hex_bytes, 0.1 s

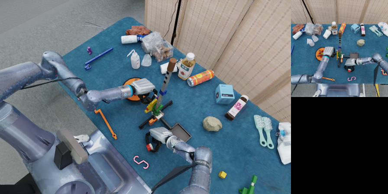R 20 832 161, -55 68 -48, -41 28 87, 32, tips -8 95 118, -22 123 143, -24 79 88, -41 80 80, -57 82 66. L 24 760 374, 36 86 -36, 76 -4 64, 20, tips 0 98 118, 19 117 147, 19 78 80, 37 82 73, 54 83 64. Camera 850, 0 89 46, 100 0 0

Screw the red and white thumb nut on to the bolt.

800800800800800800FFF800800800800800800800800800800800800800800800800800800800800800FFF800800800800800800800800800800800800800800800
